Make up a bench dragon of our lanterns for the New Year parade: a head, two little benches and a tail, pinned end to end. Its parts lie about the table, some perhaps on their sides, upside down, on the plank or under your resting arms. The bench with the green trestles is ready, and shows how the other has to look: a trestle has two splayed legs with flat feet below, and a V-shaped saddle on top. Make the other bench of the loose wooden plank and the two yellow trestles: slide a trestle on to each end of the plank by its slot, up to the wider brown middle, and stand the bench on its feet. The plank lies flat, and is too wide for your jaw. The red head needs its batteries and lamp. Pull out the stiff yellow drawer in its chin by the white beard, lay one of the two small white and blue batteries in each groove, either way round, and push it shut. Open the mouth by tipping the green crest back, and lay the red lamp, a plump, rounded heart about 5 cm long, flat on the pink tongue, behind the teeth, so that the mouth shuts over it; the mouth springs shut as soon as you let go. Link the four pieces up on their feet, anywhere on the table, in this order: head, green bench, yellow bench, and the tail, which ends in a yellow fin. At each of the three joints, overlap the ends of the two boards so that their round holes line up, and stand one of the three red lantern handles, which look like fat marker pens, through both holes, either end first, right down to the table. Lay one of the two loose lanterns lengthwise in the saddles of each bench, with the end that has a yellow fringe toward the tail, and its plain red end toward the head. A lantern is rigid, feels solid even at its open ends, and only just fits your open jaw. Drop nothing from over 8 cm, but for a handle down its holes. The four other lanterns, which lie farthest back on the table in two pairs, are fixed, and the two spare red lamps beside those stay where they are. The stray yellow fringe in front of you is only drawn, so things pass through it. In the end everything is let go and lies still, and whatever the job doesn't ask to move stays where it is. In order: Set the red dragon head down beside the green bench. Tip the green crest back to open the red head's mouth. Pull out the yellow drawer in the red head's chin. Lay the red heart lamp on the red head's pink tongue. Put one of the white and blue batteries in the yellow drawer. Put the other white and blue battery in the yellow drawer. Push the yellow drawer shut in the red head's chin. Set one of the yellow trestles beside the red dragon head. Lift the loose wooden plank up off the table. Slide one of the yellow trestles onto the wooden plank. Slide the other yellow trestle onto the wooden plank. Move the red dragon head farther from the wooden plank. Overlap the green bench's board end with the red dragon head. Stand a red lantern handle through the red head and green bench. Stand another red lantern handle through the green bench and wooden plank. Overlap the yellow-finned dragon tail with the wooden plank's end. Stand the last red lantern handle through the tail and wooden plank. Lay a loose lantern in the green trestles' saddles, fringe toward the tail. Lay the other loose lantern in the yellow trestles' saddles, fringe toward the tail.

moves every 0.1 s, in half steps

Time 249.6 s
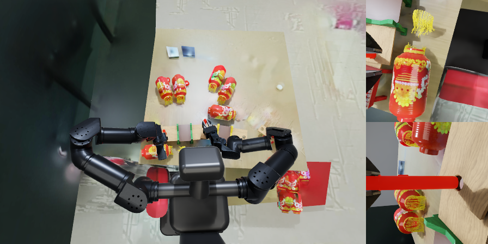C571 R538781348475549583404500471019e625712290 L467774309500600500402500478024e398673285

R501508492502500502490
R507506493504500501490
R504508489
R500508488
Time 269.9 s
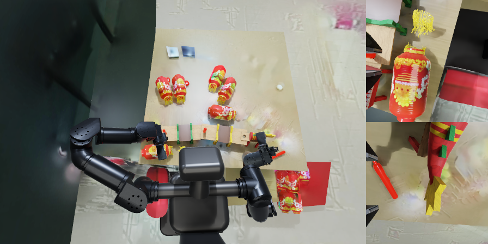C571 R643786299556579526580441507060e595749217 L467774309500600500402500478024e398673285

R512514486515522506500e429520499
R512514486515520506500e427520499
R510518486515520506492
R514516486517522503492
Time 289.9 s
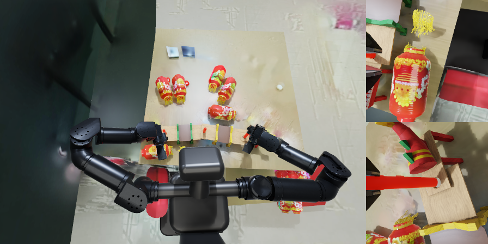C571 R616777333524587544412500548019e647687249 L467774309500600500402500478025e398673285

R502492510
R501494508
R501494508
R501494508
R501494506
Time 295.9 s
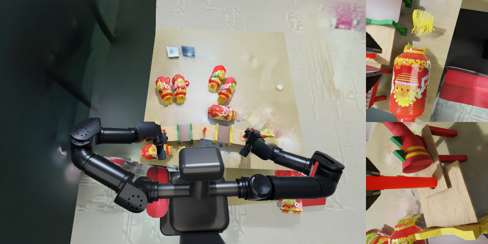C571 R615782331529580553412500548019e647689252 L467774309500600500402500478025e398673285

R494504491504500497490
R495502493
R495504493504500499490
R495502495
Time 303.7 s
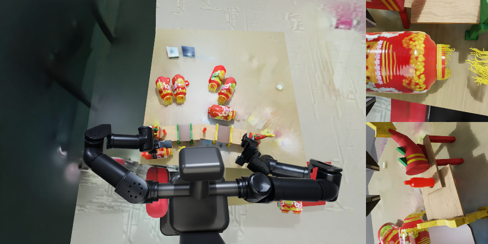C571 R608775320534570563412500548033e647689246 L452807303500600500509500400093e400696287

L502534498500504500517
L501548496498502500510
L501558496
L499562496
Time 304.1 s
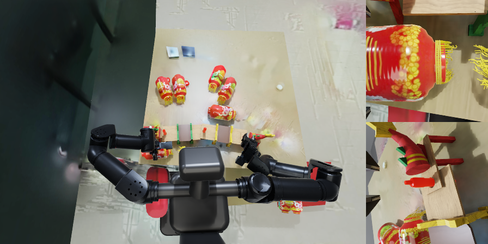C571 R608775320534570563412500548033e647689246 L452816303500600500508500400106e403700289

L499562494
L499546496
L501528496
L502512500
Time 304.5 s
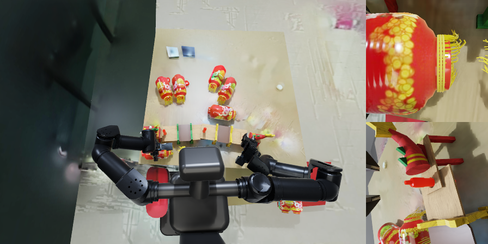C571 R608775320534570563412500548033e647689246 L452824303500600499508499400106e405705290

L502504500
L502502502502500500460
L502502502502500500460
L502502500500500500460
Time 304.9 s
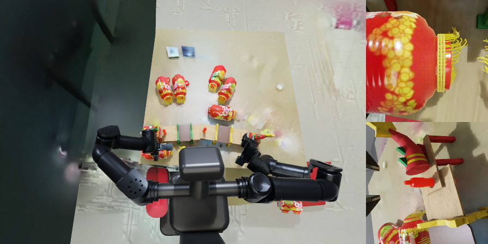C571 R608775320534570563412500548033e647689246 L452824303500600499508499400104e405705290

L502500500500500500460
L502500500500500500460
L502466500
L502432500
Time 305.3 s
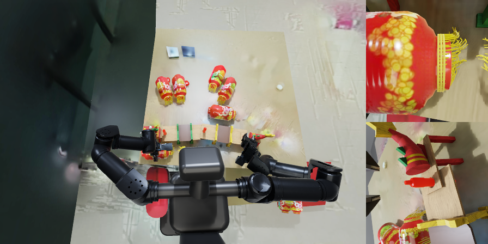C571 R608775320534570563412500548033e647689246 L451821302499600499508499400104e404703290

L503402508
L504390510
L504386510504502497490
L504386510
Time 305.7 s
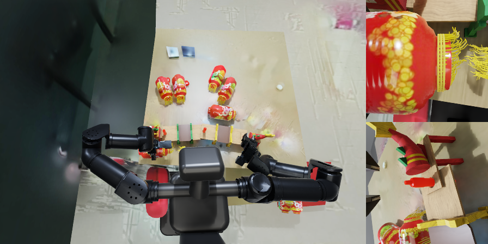C571 R608775320534570563412500548033e647689246 L451799302499600498508498400104e398692286

L506384511
L508384515
L524390526
L538396534504502499490
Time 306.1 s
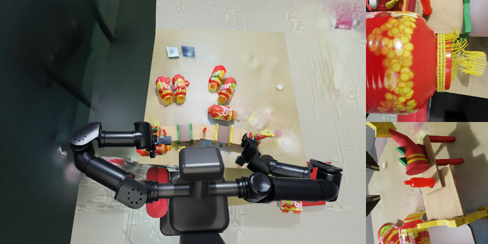C571 R608775320534570563412500548033e647689246 L454778303500600497508497400104e397682285

L550424545506504499490
L556452548506504499490e547456553
L556466546e554454556
L555476550
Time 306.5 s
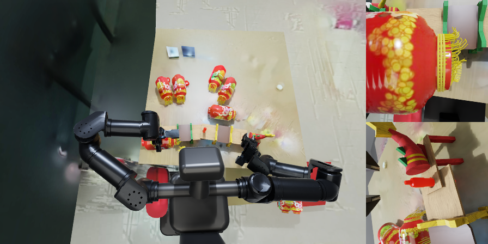C571 R608775320534570563412500548033e647689246 L465768311500600499507499400104e405674294

L558488547
L562494543
L536496525e541474528
L539498526e543472526
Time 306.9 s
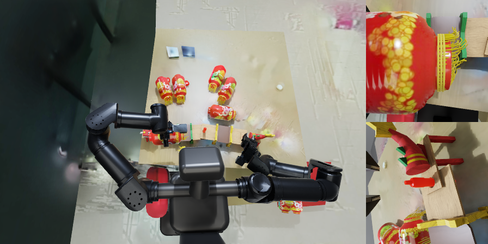C571 R608775320534570563412500548033e647689246 L475767318501600499506499400104e416671303

L544498537
L560498545
L538498524
L538504522
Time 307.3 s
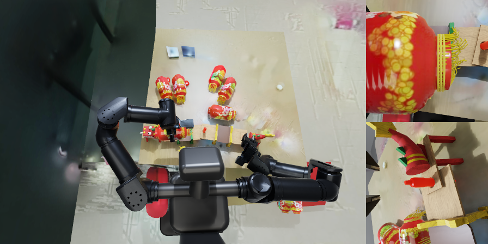C571 R608775320534570563412500548033e647689246 L484767324500600500506500400104e425670308

L550508533498502498490e556490523
L563508541e569490525
L533502527
L530518524
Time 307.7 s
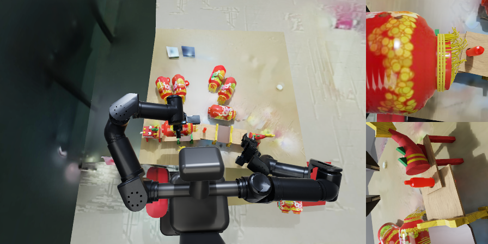C571 R608775320534570563412500548033e647689246 L494769331501600499505499400104e436669312

L541536528
L549544527
L533554519
L522566511
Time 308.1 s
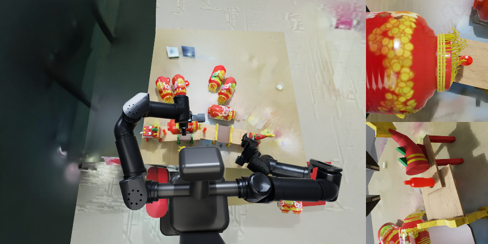C571 R608775320534570563412500548033e647689246 L501776337501600500505500400104e444675315

L513568504
L508544501
L502534500e502538502
L502534500e500540500
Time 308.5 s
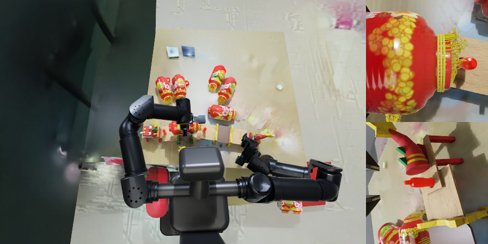C571 R608775320534570563412500548033e647689246 L503787338500600500505500400104e448683316

L503536493
L502528498
L502522498
L502518498
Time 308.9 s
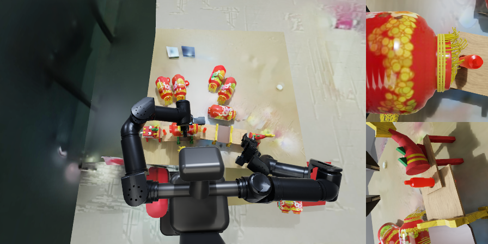C571 R608775320534570563412500548033e647689246 L503793337501600499506499400104e448688316

L500516500e498524498
L500514500e495526497
L501514496
L502512498
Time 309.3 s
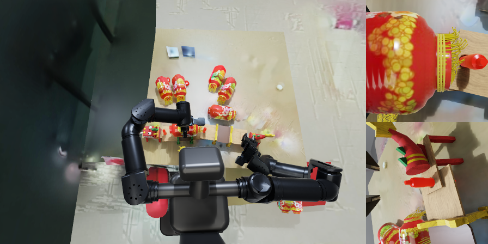C571 R608775320534570563412500548033e647689246 L503796337501600499505499400104e448691316

L502510500
L502504500
hold
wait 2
L500514500
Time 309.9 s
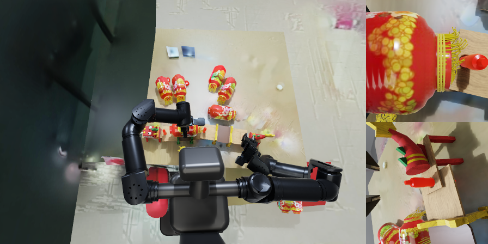C571 R608775320534570563412500548033e647689246 L503797338501600499506499400104e448693316

L500530500
L499538496
L499536496
L500528498
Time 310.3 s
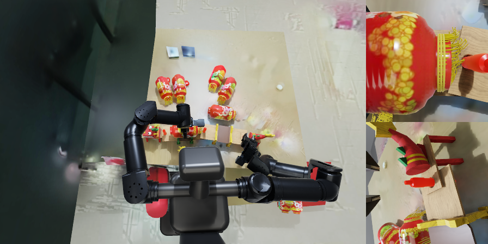C571 R608775320534570563412500548033e647689246 L503803338501600499505499400104e450696316

L500520498e497526494
L500510498e495520495
L501504496
L500502498500500500514
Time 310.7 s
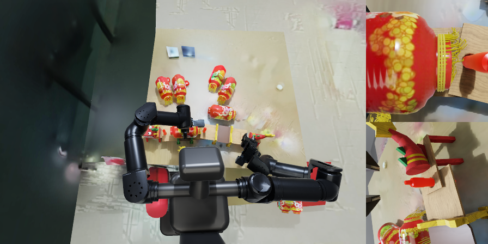C571 R608775320534570563412500548033e647689246 L503805337501600499505499400104e449699315

hold
hold
hold
hold
hold
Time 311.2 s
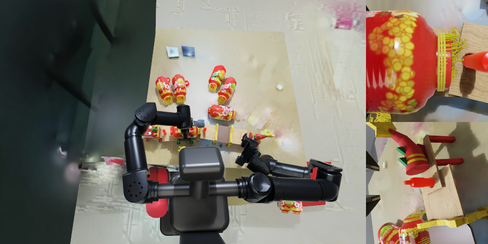C571 R608775320534570563412500548033e647689246 L503805337501600499505499400106e449699315

L498472500
L498444500
L503426506
L503422508
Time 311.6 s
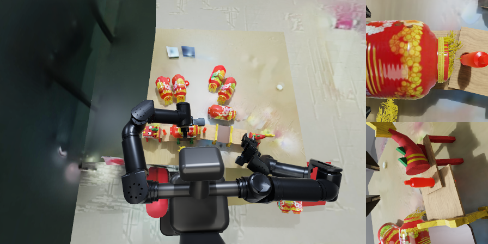C571 R608775320534570563412500548033e647689246 L503795337500600498505498400106e447693316

L503410508
L503398506
L503434508
L503476508
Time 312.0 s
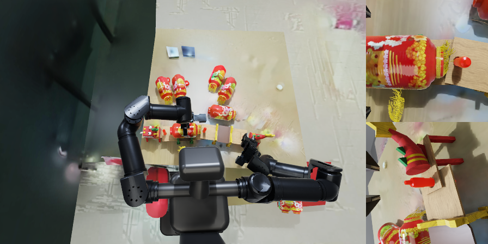C571 R608775320534570563412500548033e647689246 L503781338501600499505499400106e445685316

hold
hold
R504500499e500500498
R515500496499500494500e500498486
R530502487498500488500e499498470
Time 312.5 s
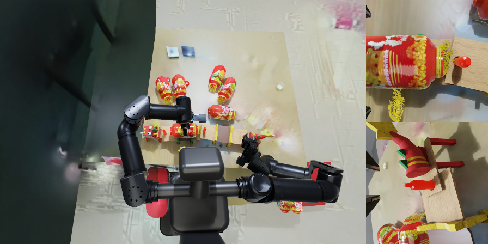C571 R610775319535569563412502547033e647689244 L503781338501600499505499400106e445684316

R544500485498500486500e499498454
R553504477498502486500e496502438
R554510469497502484500e490512427
R547520462494504487500e483526420
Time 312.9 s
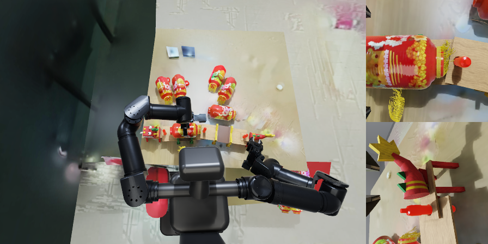C571 R620777313543567561412514546033e646691231 L503780338501600499505499400106e445684316

R532528460492504491500e474542415
R510540464493502495500e464560417
R482552466492502499500e455580424
R452560477493500505500e446596438
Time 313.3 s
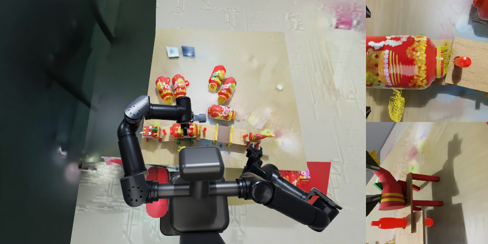C571 R620786304545569556413521545033e638703216 L503780338501600499505499400106e445684316

R420562493494496513500e436606454
R392560509495492517500e429612471
R368552525499486518500e423614490
R350538540501482520500e420610509
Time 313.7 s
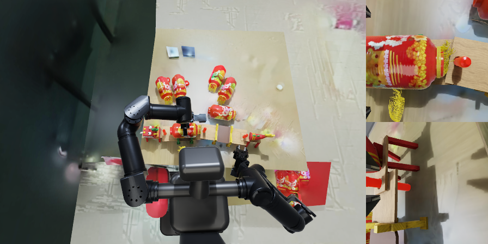C571 R597799305533576556408514536033e624724210 L503780338501600499505499400106e445684316

R343524547501480520500e421602523
R346508553505480517500e424590534
R358496551506480515500e433574539
R379488544506480513500e445556537
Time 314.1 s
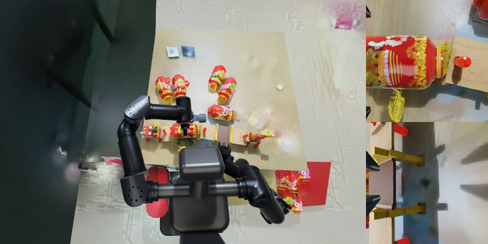C571 R568801314516578561402503522033e610740215 L503780338501600499505499400106e445684316

R410486535506484509500e458540531
R447490521503492506500e475524520
R477496510e489510510
R494500503
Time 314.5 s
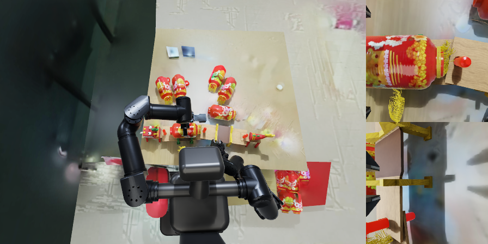C571 R559799317510577563401500517033e605745219 L503780338501600499505499400106e445684316

hold
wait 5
R501510506
R502520514
R503522520
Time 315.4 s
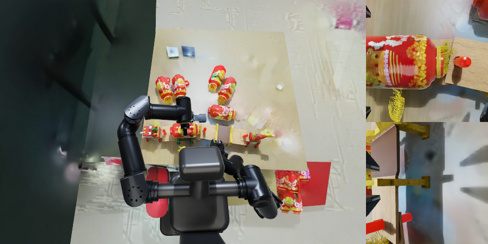C571 R559801318510577563401500516033e605746220 L503780338501600499505499400106e445684316

R503520520
R502512514
R500512514
R501518518
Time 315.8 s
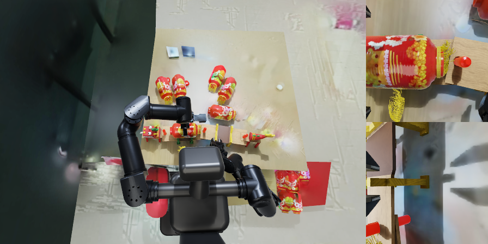C571 R559805321510577563401500517033e604747222 L503780338501600499505499400106e445684316

R503520520
R502512514
R502508512
R502508512
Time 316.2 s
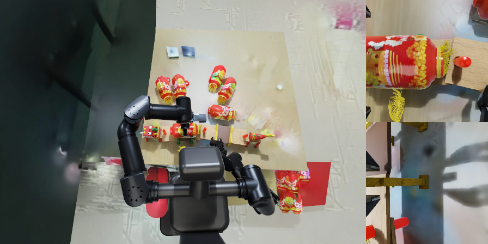C571 R560808324510577563401500517033e603748224 L503780338501600499505499400106e445684316

R501506508
R499500504
R498498502502500500466
R500498502502500500466
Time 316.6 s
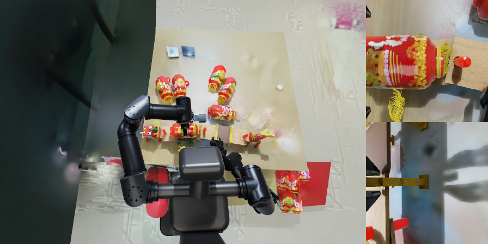C571 R560809325511577563401500517017e603748225 L503780338501600499505499400106e445684316

R500500502500500500479
R500500500500500500488
R500500500500500500488
R500500500500500500488
R500496500
R500492500
R504494499
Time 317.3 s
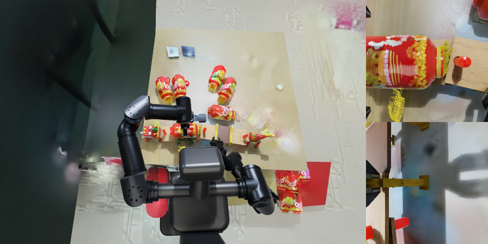C571 R560808325510577563401500516012e603748225 L503780338501600499505499400106e445684316

R508496501
R510498500
R510498498
R510500498
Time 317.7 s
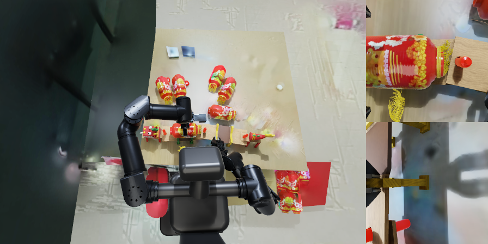C571 R561808325510577563401500516012e604748224 L503780338501600499505499400106e445684316

R510500498
R506502499
R502504500
hold
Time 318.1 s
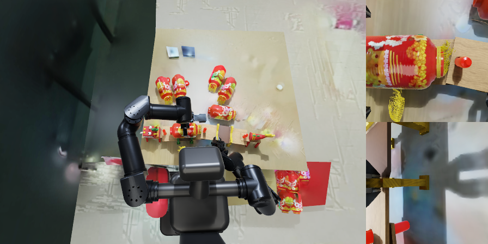C571 R562808324510577563401500517012e604748224 L503780338501600499505499400106e445684316

hold
R500500502502500500514
R500500502502500500513
R500502498500500500511
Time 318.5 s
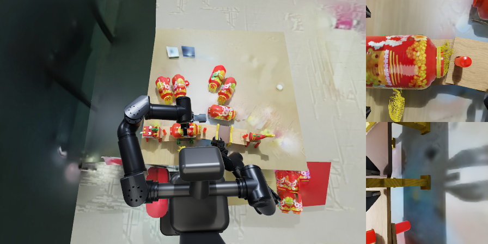C571 R562808325511576564401500517022e604748224 L503780338501600499505499400106e445684316

hold
hold
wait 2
R497474480
R494450460
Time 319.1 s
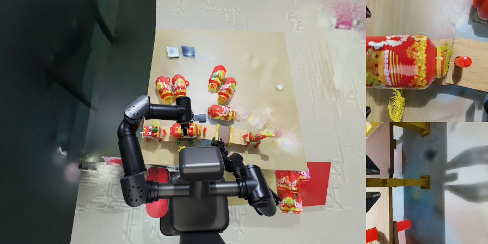C571 R561805322511577563401500517024e605747223 L503780338501600499505499400106e445684316

R495418466
R499400478
R502430498
R503476504
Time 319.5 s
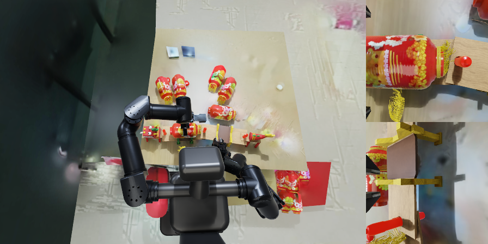C571 R560791318510577563401499517024e607745220 L503780338501600499505499400106e445684316

hold
hold
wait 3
R500474500500500500520
R500450500500500500520
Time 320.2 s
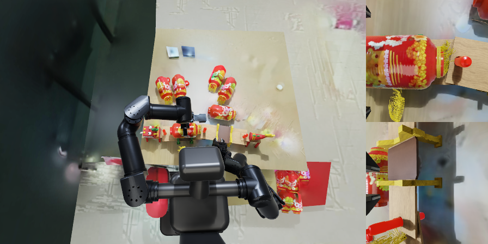C571 R561788317511577562401500516036e607745220 L503780338501600499505499400106e445684316

R501436506502500500534
R501436508502500500524
R499434508502500502535
R499434508504500501524
